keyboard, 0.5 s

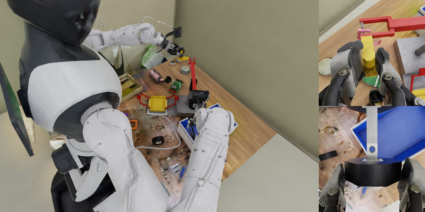R 180 641 383, 3 84 55, 100 0 -6, 79. L 143 636 859, 87 46 -18, -18 -4 -98, 16. Camera 919, 0 81 58, 100 0 0

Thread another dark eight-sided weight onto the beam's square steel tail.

R> d1 f1 w13 x40 L> x5
